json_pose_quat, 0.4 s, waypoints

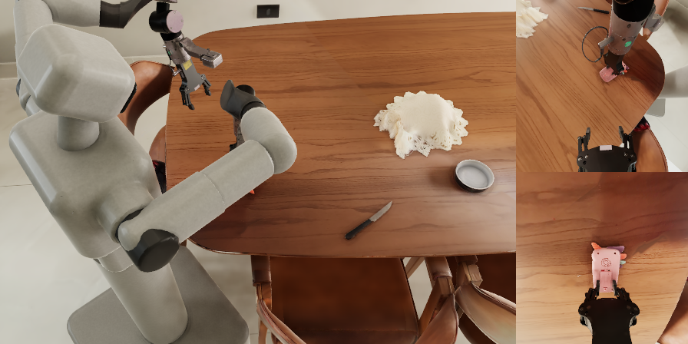R 414 53 50, 0 2 -100, -76 65 2, 30. L 404 264 157, 8 -33 -94, -97 -25 0, 70. Camera -85 -644 1162, 37 46 -81, 78 -62 0
{"right": {"position": [0.414, 0.053, 0.050], "rotation": [0.005, -0.419, 0.908, 0.011], "gripper": 0.030}, "left": {"position": [0.404, 0.264, 0.157], "rotation": [0.109, 0.779, -0.602, 0.137], "gripper": 0.070}}

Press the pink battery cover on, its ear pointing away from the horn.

{"right": {"position": [0.416, 0.056, 0.051], "rotation": [0.007, -0.419, 0.908, 0.014], "gripper": 0.000}, "left": {"position": [0.403, 0.264, 0.157], "rotation": [0.108, 0.779, -0.602, 0.136], "gripper": 0.071}}
